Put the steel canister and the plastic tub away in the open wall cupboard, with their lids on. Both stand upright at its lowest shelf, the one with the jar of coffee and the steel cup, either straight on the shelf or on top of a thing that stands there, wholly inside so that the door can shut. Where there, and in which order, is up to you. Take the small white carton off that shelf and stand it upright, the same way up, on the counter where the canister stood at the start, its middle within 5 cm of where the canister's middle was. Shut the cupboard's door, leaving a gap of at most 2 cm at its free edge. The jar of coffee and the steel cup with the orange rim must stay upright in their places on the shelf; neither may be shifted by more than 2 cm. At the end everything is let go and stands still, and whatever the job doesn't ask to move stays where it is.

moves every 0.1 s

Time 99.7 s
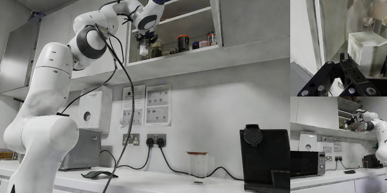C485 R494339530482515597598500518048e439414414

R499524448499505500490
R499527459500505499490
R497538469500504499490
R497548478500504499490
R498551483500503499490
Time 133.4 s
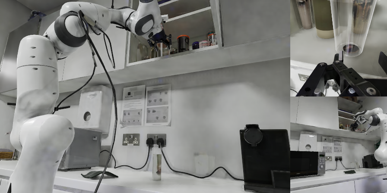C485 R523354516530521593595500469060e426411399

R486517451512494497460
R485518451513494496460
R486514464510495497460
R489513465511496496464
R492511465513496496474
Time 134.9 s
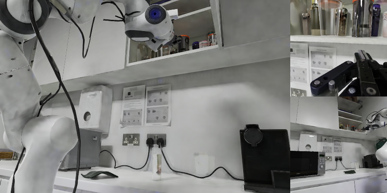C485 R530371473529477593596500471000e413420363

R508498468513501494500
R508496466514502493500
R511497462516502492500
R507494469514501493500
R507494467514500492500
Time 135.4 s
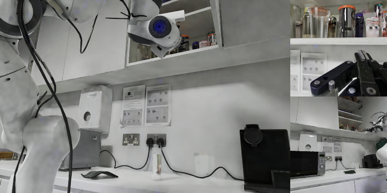C485 R536376461532464588594501466000e414424356

R507492464515500491500
R510493459517501490500
R507490466515501491500
R508490464515502491500
R509489462516502491500
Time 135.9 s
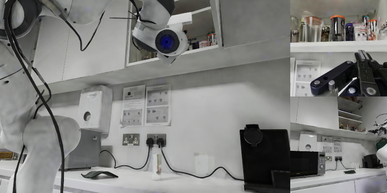C485 R541381449532450581593501464000e416428350

R512491457518503490500
R509489463515502491500
R512489461515503491500
R514487459515505491500
R518487454516506490500
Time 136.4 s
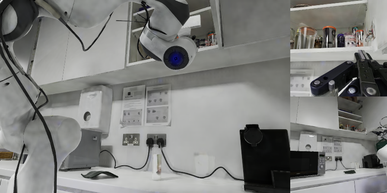C485 R547385437532438572592502461000e418431345

R514486463513505491500
R518484462512507491500
R522482461512509491500
R527481457512512490500
R522479464510510491500
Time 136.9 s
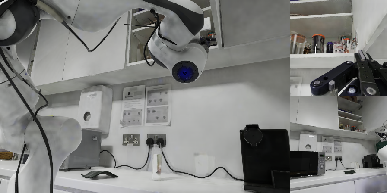C485 R555388426534429562589503454000e422433342

R527477464508512491500
R531474463507514491500
R538473460507516491500
R532473466506513492500
R533470467505514491500
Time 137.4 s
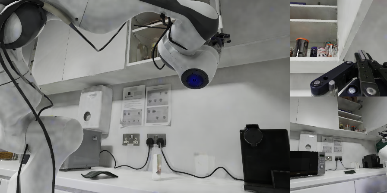C485 R565389416539424553583504444000e428434342

R535466467505515491500
R535464466504516491500
R532453468504515491500
R528441471503514491500
R519431477502512492500
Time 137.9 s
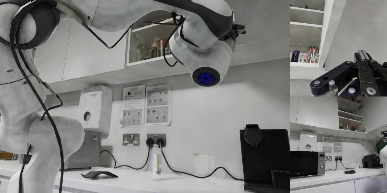C485 R575383407542421544575504434000e434433344

R512426484501509493500
R507434489500507494500
R503443493500506495500
R502456493500504496500
R501465493501503497500
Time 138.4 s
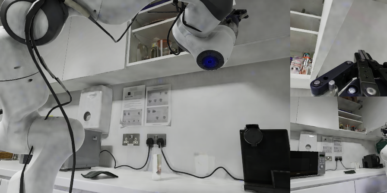C485 R577371406542420542572501430000e435430348

R501470492501503497500
R501471491502503497500
R500471491502502497500
R500471491501502497500
R500474493501502497500
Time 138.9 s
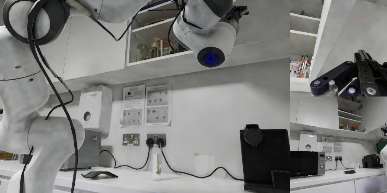C485 R577367404541419541571500430000e436429349

R500481495
R501490498
R501497499
hold
R500503498
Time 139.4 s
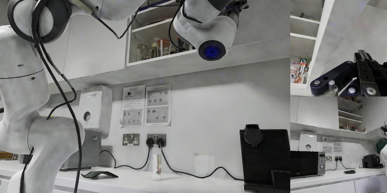C485 R577363404541418541570499429000e436427351

R500503498
R500503498
R500503498
R499502498
R499502499
R498501500
R498501500
R498501500
R498501500
R498501500
R498500500
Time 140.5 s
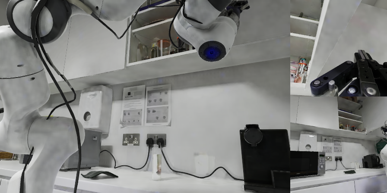C485 R577364403541418540570500429000e436428351

R498500500
R498499501
R498499501
R498499501
R494499502
R490499504
